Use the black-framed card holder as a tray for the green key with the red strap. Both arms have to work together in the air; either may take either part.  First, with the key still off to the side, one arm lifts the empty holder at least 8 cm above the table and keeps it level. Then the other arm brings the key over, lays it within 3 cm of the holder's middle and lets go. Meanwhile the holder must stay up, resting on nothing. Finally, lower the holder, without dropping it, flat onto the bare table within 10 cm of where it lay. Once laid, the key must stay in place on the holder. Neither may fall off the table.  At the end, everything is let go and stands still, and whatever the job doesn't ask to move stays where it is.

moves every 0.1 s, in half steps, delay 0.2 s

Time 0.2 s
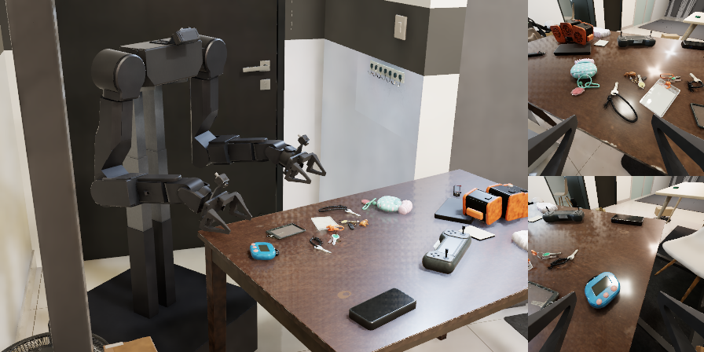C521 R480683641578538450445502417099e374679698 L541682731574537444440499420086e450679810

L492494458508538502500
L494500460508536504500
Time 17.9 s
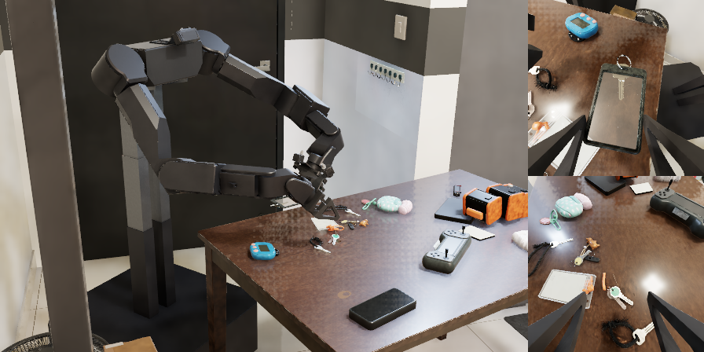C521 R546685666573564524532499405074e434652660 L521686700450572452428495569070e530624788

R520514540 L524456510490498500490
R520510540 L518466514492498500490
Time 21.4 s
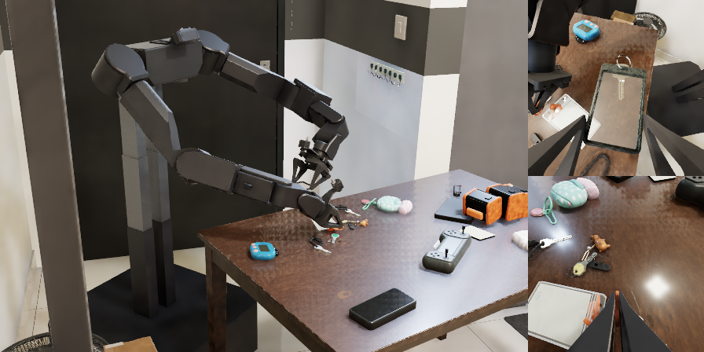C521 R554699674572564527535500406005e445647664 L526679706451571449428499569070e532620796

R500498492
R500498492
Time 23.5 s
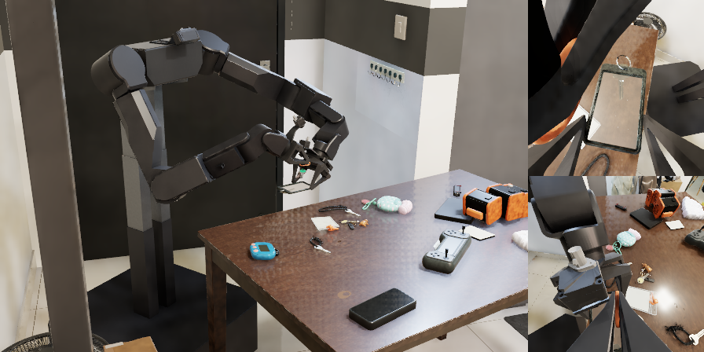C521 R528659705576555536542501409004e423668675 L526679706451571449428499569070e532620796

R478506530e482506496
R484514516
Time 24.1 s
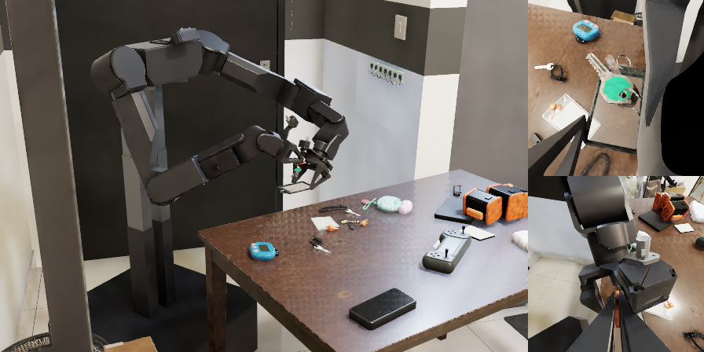C521 R526660712576552538544501410004e421669677 L526679706451571449428499569070e532620796

R490538492
R488536492
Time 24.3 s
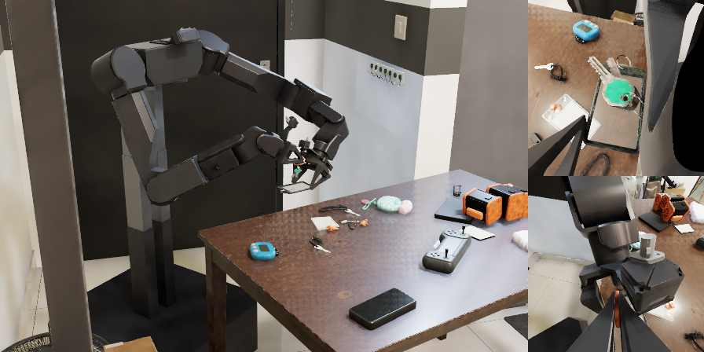C521 R526661712577552538544500410004e421670677 L526679706451571449428499569070e532620796

R488530490e484498482
R490522488e486498480
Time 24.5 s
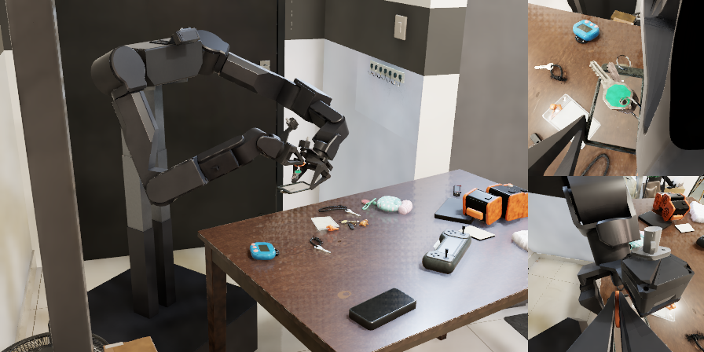C521 R526662713577552538544501410004e420670677 L526679706451571449428499569070e532620796

R488522486
R492514486
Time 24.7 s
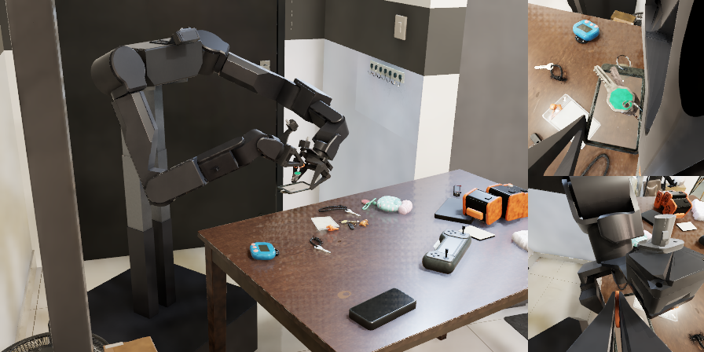C521 R526664713576553538544500410004e420670677 L526679706451571449428499569070e532620796

R492514488
R494512490
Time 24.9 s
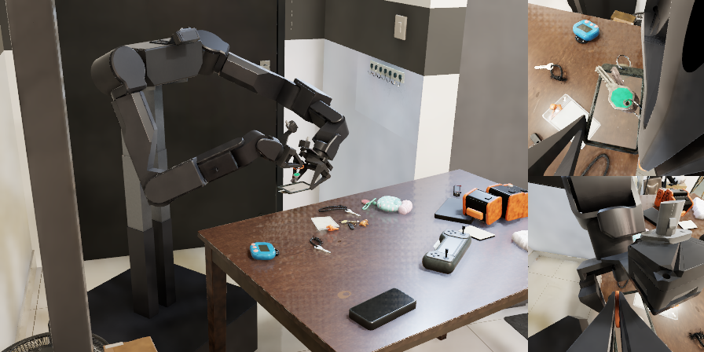C521 R526664712576553537544500410004e419670676 L526679706451571449428499569070e532620796

R496506496
R498504498
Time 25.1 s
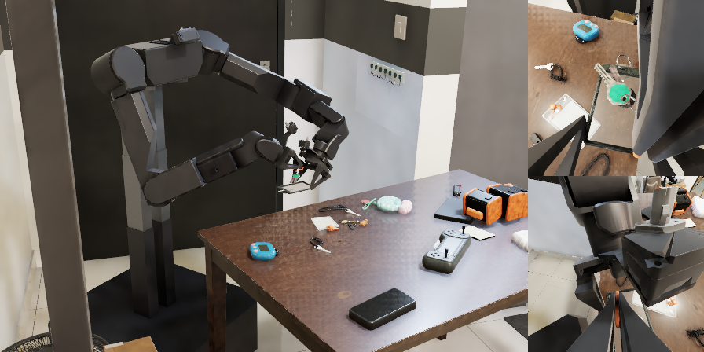C521 R525665711576554537544500410004e419670675 L526679706451571449428499569070e532620796

hold
hold
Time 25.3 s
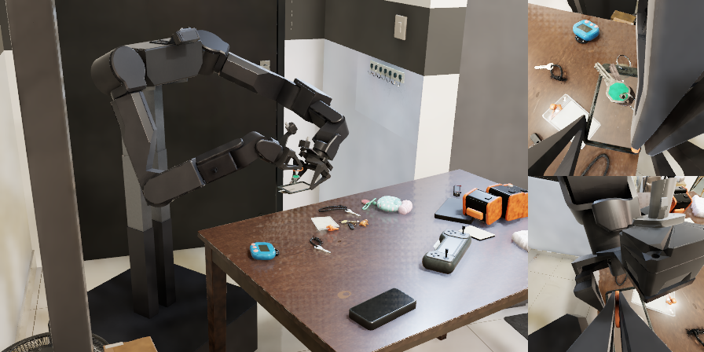C521 R525665711576554536544500410004e419670675 L526679706451571449428499569070e532620796

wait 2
R500510500
R500518500
R498526500
R496530500
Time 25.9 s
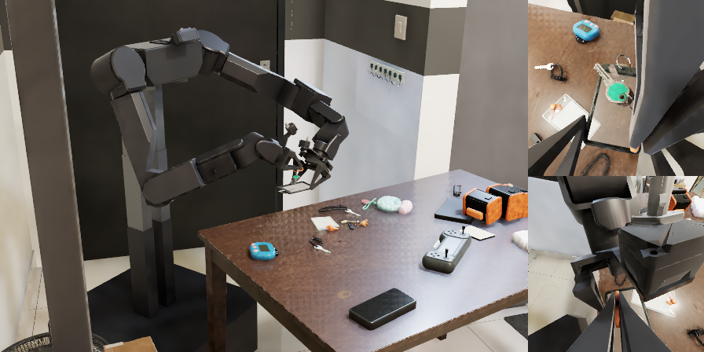C521 R526666711576553537544500410004e419670675 L526679706451571449428499569070e532620796

R496528500
R498522498
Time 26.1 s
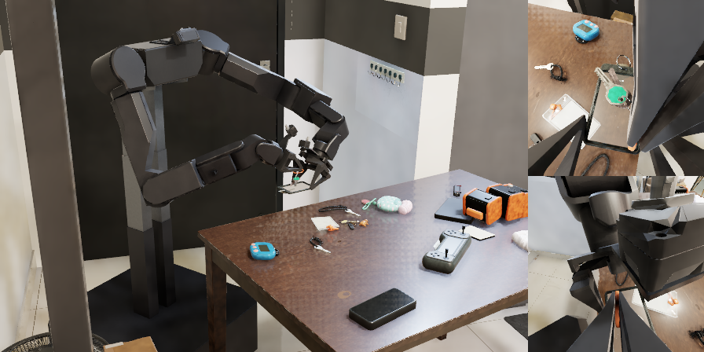C521 R525668711576553537544500410004e418670675 L526679706451571449428499569070e532620796

R498512500500500500517
R498508500500500500517
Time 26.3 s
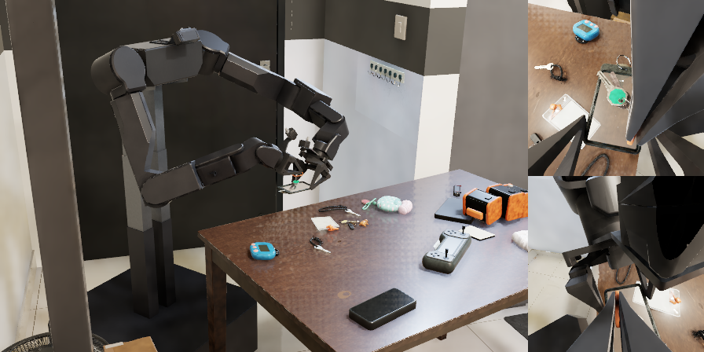C521 R525670711576553537544501410004e417670675 L526679706451571449428499569070e532620796

R498506500498500500514
R498506500
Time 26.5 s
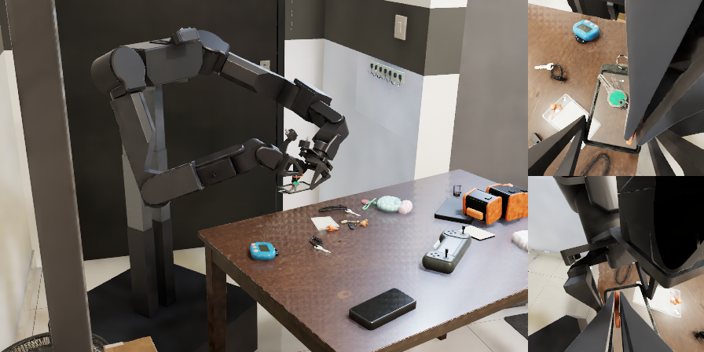C521 R525670711576553537544501410012e417670675 L526679706451571449428499569070e532620796

R498506500
R498506500
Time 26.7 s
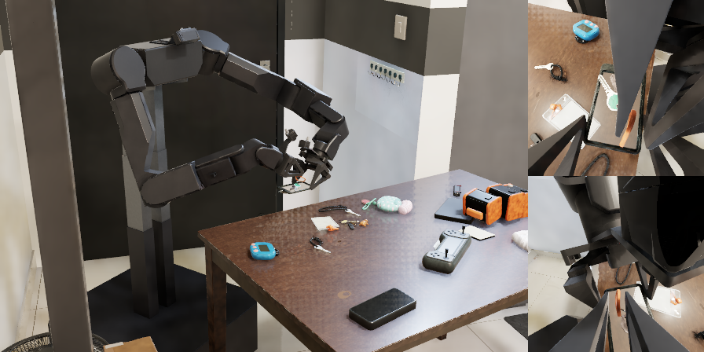C521 R525670711576553537544500410020e417670675 L526679706451571449428499569070e532620796

R498504500
R492484496
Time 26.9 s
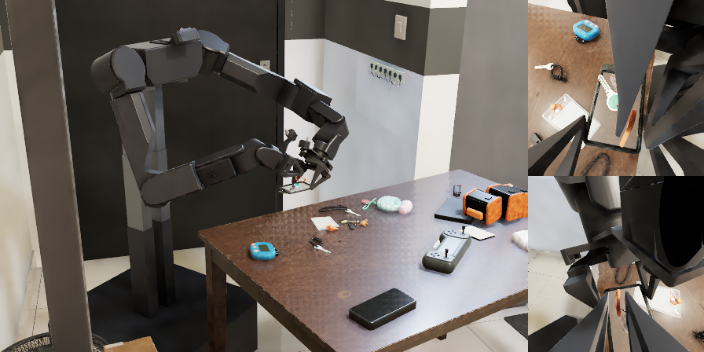C521 R525670711576553537544500410020e417670675 L526679706451571449428499569070e532620796

R486460494
R468422484
